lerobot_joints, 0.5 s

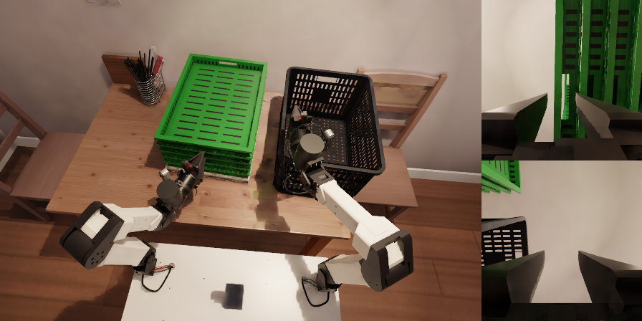R joints 29 76 57 23 23 88, 417 -145 377, 99 11 3, -3 0 100, 37. L joints -30 74 14 66 -8 -89, 325 143 225, 93 -37 7, 6 -3 -100, 36. Camera -177 -16 1004, 54 3 -84, 8 -100 2
{"right_j1.pos": 29.2, "right_j2.pos": 76.5, "right_j3.pos": 57.0, "right_j4.pos": 23.0, "right_j5.pos": 23.1, "right_j6.pos": 88.0, "right_grip.pos": 42, "left_j1.pos": -30.1, "left_j2.pos": 74.1, "left_j3.pos": 13.8, "left_j4.pos": 65.6, "left_j5.pos": -7.7, "left_j6.pos": -89.0, "left_grip.pos": 41}

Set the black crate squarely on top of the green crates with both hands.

{"right_j1.pos": 10.3, "right_j2.pos": 74.3, "right_j3.pos": 60.4, "right_j4.pos": 17.1, "right_j5.pos": -0.9, "right_j6.pos": 89.4, "right_grip.pos": 47, "left_j1.pos": -41.8, "left_j2.pos": 78.5, "left_j3.pos": 19.6, "left_j4.pos": 63.7, "left_j5.pos": -18.8, "left_j6.pos": -88.0, "left_grip.pos": 43}
